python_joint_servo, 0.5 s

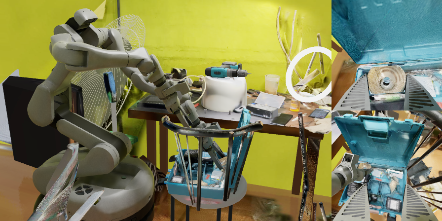R joints 48 -56 -104 -115 133 -34 -51, 592 -114 286, 51 16 -85, 30 -95 0, 95. L joints 12 -6 24 -49 -39 45 40, 710 85 34, 56 10 -82, 9 -99 -7, 97. Camera 1015 -1608 932, -32 88 -34, 94 34 0
right.servo_j([0.842, -0.983, -1.816, -2.008, 2.313, -0.596, -0.884])
right.gripper.move(0.095)
left.servo_j([0.204, -0.099, 0.411, -0.848, -0.677, 0.793, 0.692])
left.gripper.move(0.097)

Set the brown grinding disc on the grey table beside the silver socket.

right.gripper.move(0.096)
left.servo_j([0.290, -0.071, 0.427, -0.993, -0.663, 0.782, 0.713])
left.gripper.move(0.091)
